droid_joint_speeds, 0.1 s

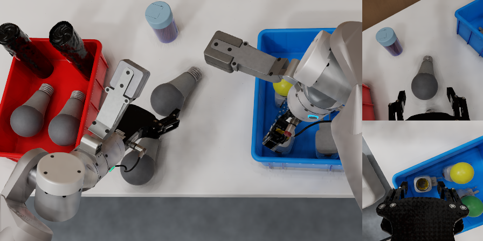R joints 68 26 -62 -50 2 41 68, 578 -194 97, 14 28 -95, 89 -45 0, 55. L joints -36 5 34 -68 -18 44 3, 623 12 86, 71 -29 -64, -47 -87 -13, 72. Camera 290 -214 870, 35 21 -91, 4 -98 -21

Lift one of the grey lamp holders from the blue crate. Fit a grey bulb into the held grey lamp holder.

[-0.01, 0.01, 0.00, -0.01, 0.00, 0.00, 0.00, 0.25, 0.00, 0.00, 0.00, -0.01, -0.01, -0.01, 0.00, 0.00]
